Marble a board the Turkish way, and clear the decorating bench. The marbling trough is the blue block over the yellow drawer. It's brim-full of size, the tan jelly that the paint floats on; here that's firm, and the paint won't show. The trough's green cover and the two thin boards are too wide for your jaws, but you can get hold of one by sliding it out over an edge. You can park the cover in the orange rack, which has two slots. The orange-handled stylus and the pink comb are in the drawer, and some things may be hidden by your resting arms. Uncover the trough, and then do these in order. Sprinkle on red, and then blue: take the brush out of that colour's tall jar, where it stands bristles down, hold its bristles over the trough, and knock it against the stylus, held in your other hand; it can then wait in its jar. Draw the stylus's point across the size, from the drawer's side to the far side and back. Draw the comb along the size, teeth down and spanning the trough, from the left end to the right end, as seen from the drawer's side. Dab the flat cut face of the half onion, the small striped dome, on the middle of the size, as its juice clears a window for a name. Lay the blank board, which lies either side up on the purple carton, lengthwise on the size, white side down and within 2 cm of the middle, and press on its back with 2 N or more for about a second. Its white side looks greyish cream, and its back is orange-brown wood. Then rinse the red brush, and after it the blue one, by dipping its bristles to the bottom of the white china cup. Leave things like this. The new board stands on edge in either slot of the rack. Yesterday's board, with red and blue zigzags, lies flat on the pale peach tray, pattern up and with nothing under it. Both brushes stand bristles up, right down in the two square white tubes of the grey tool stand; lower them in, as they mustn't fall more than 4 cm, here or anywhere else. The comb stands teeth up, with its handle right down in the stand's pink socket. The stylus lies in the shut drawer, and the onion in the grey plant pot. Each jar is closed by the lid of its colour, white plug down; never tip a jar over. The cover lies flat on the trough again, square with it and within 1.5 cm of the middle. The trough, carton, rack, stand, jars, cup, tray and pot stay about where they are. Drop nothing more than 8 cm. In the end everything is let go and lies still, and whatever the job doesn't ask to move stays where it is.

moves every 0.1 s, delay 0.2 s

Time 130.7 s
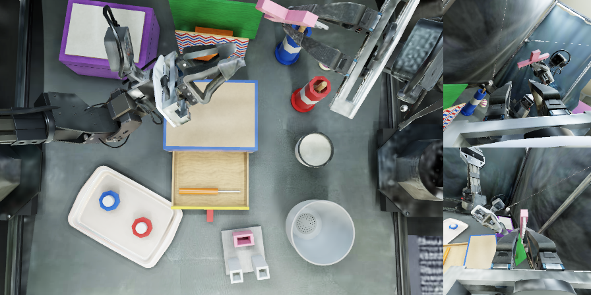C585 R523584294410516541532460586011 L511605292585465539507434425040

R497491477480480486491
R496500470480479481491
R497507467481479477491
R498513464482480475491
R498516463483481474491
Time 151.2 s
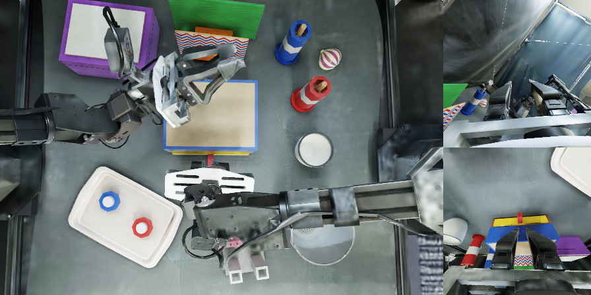C585 R500655253498595532400496508013 L511605292585465539507434425040

R544488502497508501507
R543490502497508501505
R545491504496509501508
R545492507496510502505
R544494510495512502508
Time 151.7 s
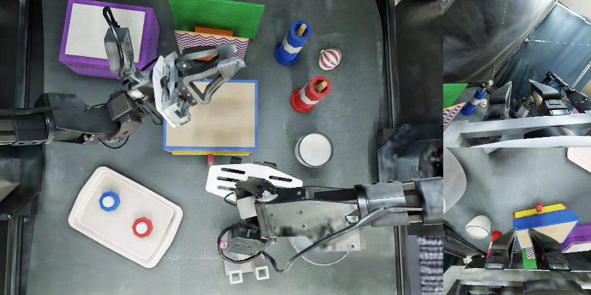C585 R519645253496596527403490520025 L511605292585465539507434425040

R544497514495513502505
R543499517494515502508
R543501518494516502505
R542504521493517503508
R541505522493517503505
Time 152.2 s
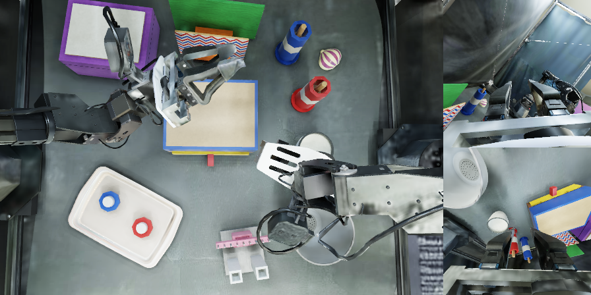C585 R535639258493597521408485537035 L511605292585465539507434425040

R540507524492518504508
R540510526492519503505
R539511527492519503508
R538510526491519503505
R537511525491519503508
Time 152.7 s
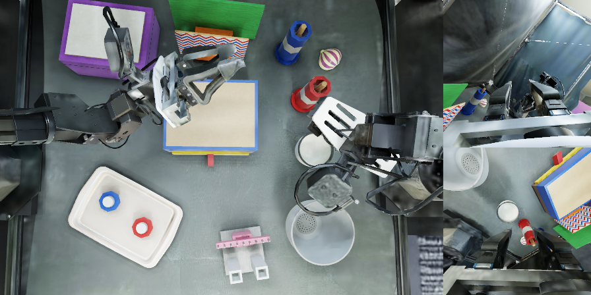C585 R554637270486598513425480563046 L511605292585465539507434425040

R535511524491519504505
R533511523491518504508
R532512521490517503505
R529513521490516503507
R528514520489516502505
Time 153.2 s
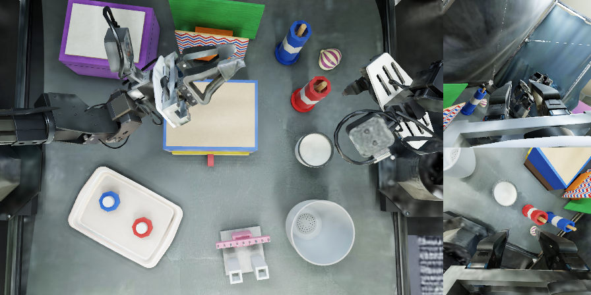C585 R567637280478597509444480580056 L511605292585465539507434425040

R525516522489517503500
R522518523488518504500
R516523527488519505500
R512528530487519505500
R503532532488517505500
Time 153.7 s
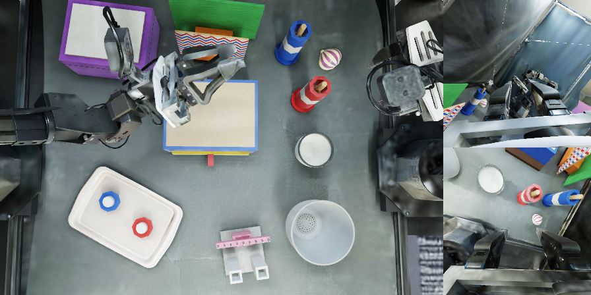C585 R578639293470595506469484594062 L511605292585465539507434425040

R497535532489516505500
R489535531490514505500
R484534530491512505500
R481535528493511504500
R479535527493510504500
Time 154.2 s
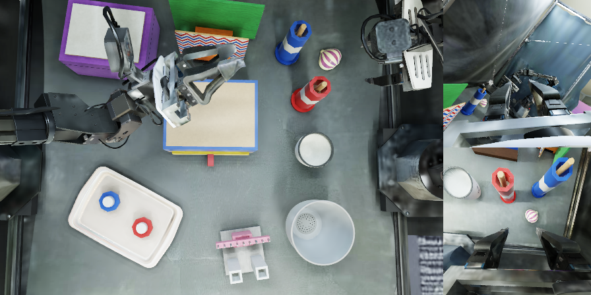C585 R577649306464593503490493599062 L511605292585465539507434425040

R482531521494508503500
R485527514495505502500
R491519506496503501500
R496514501496501500500
R499510498496500499500
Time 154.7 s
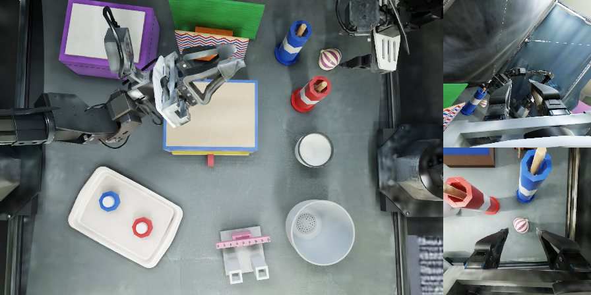C585 R570659316459591504502496600062 L511605292585465539507434425040

R500509497496500499500
R500510496496500499500
R500510497496500499500
R500507497
R500504498
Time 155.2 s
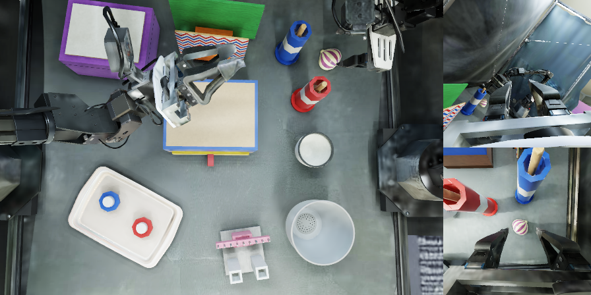C585 R570660317460591503502498600062 L511605292585465539507434425040

R499502499
hold
hold
hold
hold
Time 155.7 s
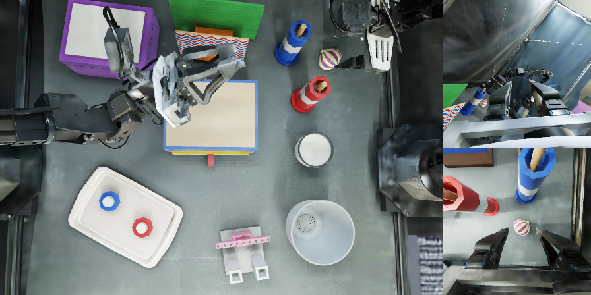C585 R569662316460592501502500600062 L511605292585465539507434425040

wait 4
R500504500501501501500
R501508501
R501516499
R502522497
R502523498
R503523497
R502520496
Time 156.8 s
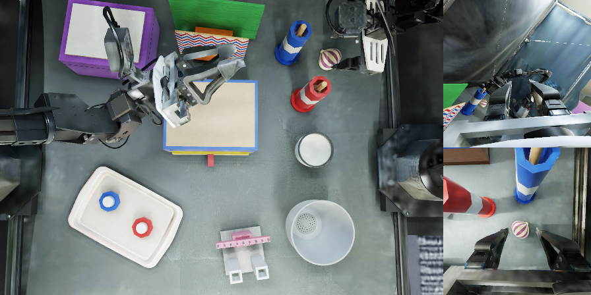C585 R569667318459591502503499600062 L511605292585465539507434425040

R503516496
R503510496
R503506496
R502503496
R503503496
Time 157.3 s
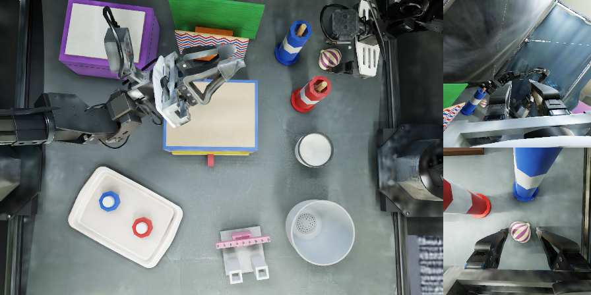C585 R569672318459591503503499600062 L511605292585465539507434425040

R503503496
R503503496
R502502497
R502501498
hold
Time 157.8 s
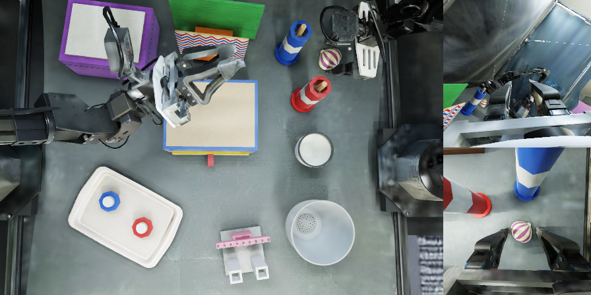C585 R569673317459591502503499600062 L511605292585465539507434425040

hold
hold
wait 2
R500500501500501500469 L492498503
R500500500500501500469 L484495505
R500500500500501500480 L468492510
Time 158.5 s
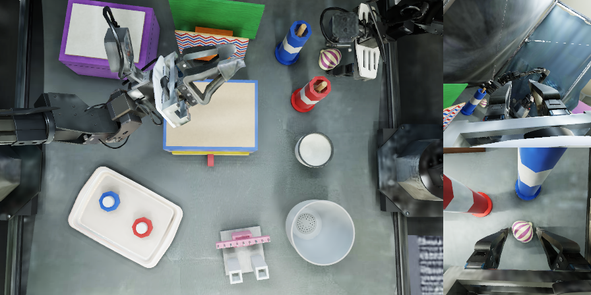C585 R569673316459591502503499600051 L510605291585465539507434425040

R500500500500500500484 L456490517
R498494503501500501484 L448489520
R497486508503501501484 L447488520
R497470508504501501490 L447491519
R498457510504501502490 L448491518
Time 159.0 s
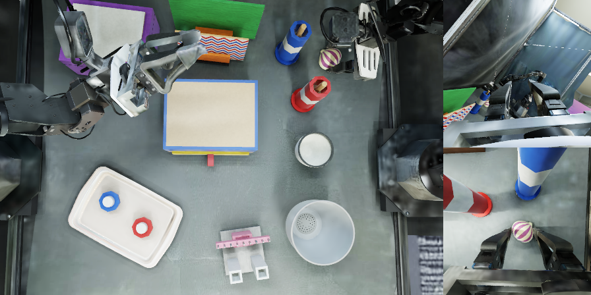C585 R569672316459591502503499600047 L495599295585464538506434425040

R501444510508504503490 L458495515
R504438510511508504490 L469498512
R501432509514510505490 L484503507
R496431506515510506490 L492505505
R483434498513506507490 L498507503
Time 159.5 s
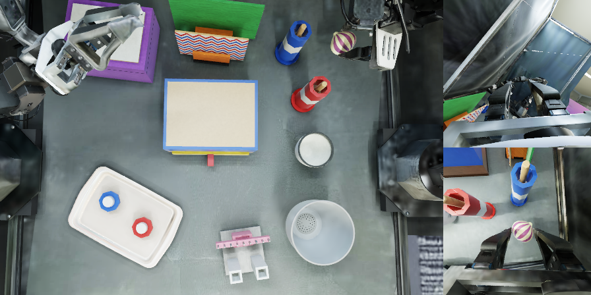C585 R570652319456589514512490599047 L477594301585463538506434425040

R471438490511501508490 L499507503
R458450479507496507490 L499507504
R451458473505492506490 L499506503
R446472465500489503490 L499506504
R445481462498488502490 L499505503
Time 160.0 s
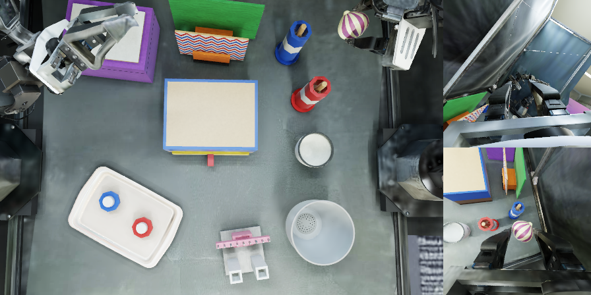C585 R558627312448581528518478596047 L476594301585464538506435425040

R444492460496488500490 L500503502
R444499460494489498490 L500503501
R444507462493490495490
R443512463493491494490
R441518467494494493490
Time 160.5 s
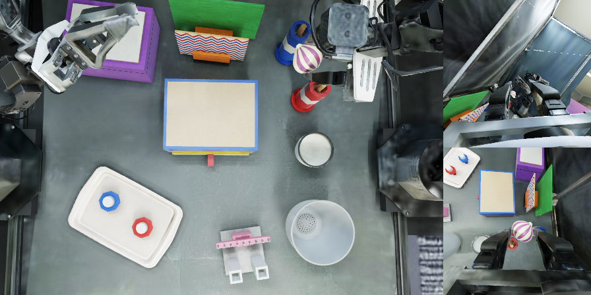C585 R538624296446583514504486599047 L476595301585465539507434425040

R440522472494496493490
R439524477496497493490
R438525482497499494490
R443525486498500496490
R449524491499501497490
